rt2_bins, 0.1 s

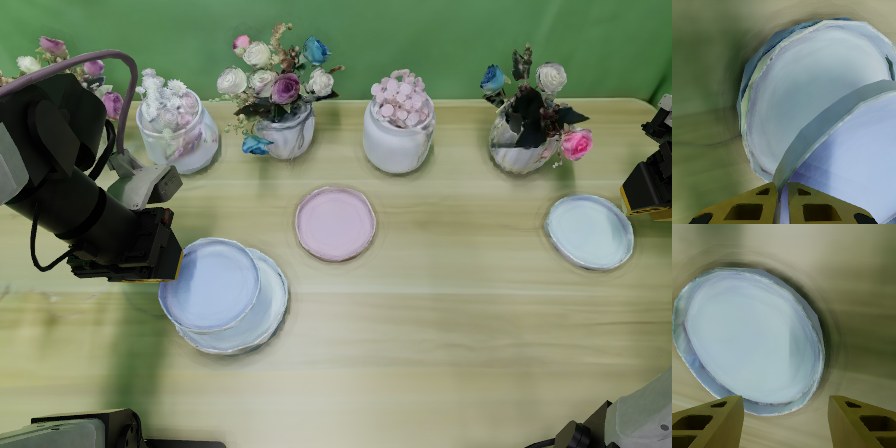R 318 -380 61, -3 31 -95, 3 -95 -31, 39. L 202 205 97, -3 -28 -96, -3 -96 28, 2. Camera 1 2 589, 48 2 -88, 3 -100 -1

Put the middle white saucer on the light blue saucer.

0 128 128 128 128 128 128 147 128 128 128 128 128 128 255
